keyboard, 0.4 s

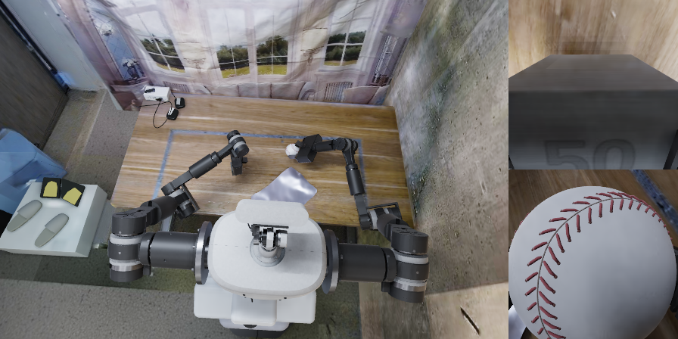R 206 1315 780, -63 72 30, 43 0 90, 72. L -84 1327 688, 0 100 -1, 19 -1 -98, 51. Camera 1388, 0 89 46, 100 0 0

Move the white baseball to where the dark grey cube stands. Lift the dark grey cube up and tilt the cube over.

R> x12 L> d6 r6 s7 k11 q16 l11 x11
